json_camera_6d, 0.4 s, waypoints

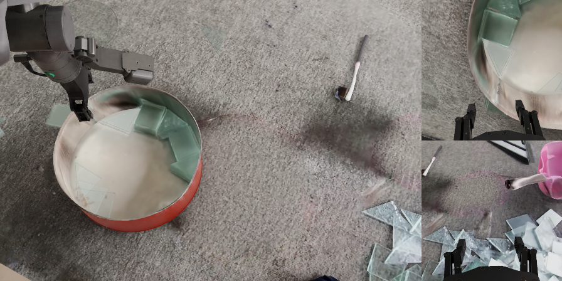R 452 158 677, 17 -49 86, 98 20 -8, 72. L -223 -79 823, -1 25 97, 5 97 -25, 61. Camera 826, 0 -43 -90
{"right": {"position": [0.452, 0.158, 0.677], "rotation": [0.131, -0.849, -0.511, 0.977, 0.198, -0.077], "gripper": 0.072}, "left": {"position": [-0.223, -0.079, 0.823], "rotation": [0.999, -0.047, 0.022, 0.051, 0.968, -0.246], "gripper": 0.061}}

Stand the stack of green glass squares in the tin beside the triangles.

{"right": {"position": [0.452, 0.158, 0.677], "rotation": [0.131, -0.849, -0.511, 0.977, 0.198, -0.077], "gripper": 0.072}, "left": {"position": [-0.298, -0.080, 0.859], "rotation": [0.979, 0.185, -0.083, -0.203, 0.896, -0.396], "gripper": 0.072}}
